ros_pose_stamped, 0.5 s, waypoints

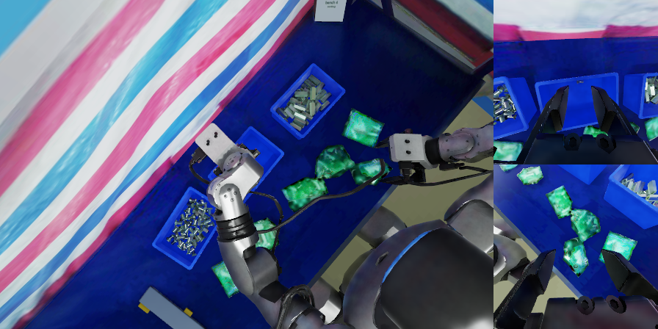R 118 -187 80, 40 50 -77, 71 -70 -9, 68. L 352 17 80, 34 -15 -93, -3 -99 15, 33. Camera 236 95 890, 10 -10 -99, -72 -70 0
right_pose: {position: {x: 0.1180, y: -0.1868, z: 0.0796}, orientation: {x: -0.874, y: -0.350, z: -0.294, w: 0.167}}
right_gripper: {position: 0.0681}
left_pose: {position: {x: 0.3522, y: 0.0172, z: 0.0801}, orientation: {x: 0.982, y: -0.002, z: 0.173, w: 0.077}}
left_gripper: {position: 0.0326}

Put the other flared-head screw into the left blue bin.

right_pose: {position: {x: 0.1080, y: -0.1871, z: 0.0761}, orientation: {x: -0.880, y: -0.345, z: -0.278, w: 0.173}}
right_gripper: {position: 0.0685}
left_pose: {position: {x: 0.3465, y: 0.0080, z: 0.0784}, orientation: {x: 0.982, y: -0.008, z: 0.165, w: 0.086}}
left_gripper: {position: 0.0314}
